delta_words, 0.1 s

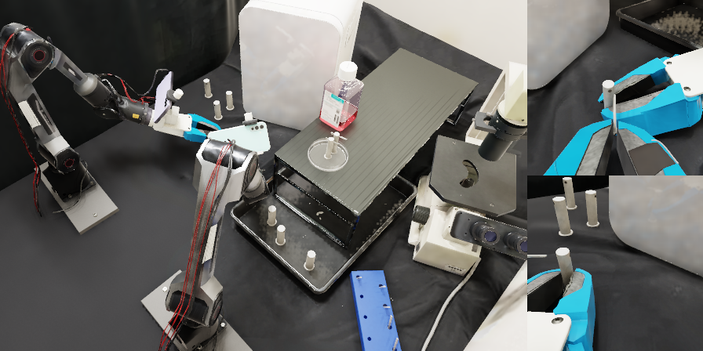R -78 885 829, -15 38 91, 99 0 16, 11. L -128 848 817, 89 46 8, 8 1 -100, 3. Camera 904, 0 79 62, 100 0 0

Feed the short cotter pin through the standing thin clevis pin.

R close 11 L right 2 away 2 tipaway 0 close 3
